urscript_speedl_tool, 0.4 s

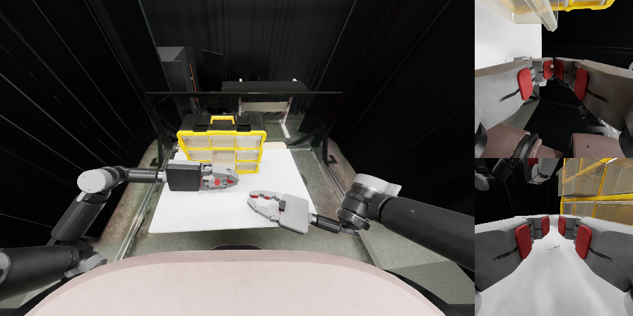R 60 613 280, -93 4 36, 36 1 93, 24. L 4 472 299, 96 24 11, 24 -97 4, 10. Base. Camera 669, 0 75 66, 100 0 0

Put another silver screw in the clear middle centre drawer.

speedl(in_tool([0.000, 0.000, 0.000, 0.00, 0.00, 0.00]), a=5) # right
rq_move(198) # right
speedl(in_tool([0.021, 0.037, -0.024, 0.05, 0.05, -0.01]), a=5) # left
rq_move(231) # left
set_base([0.000, 0.000, 0.000])
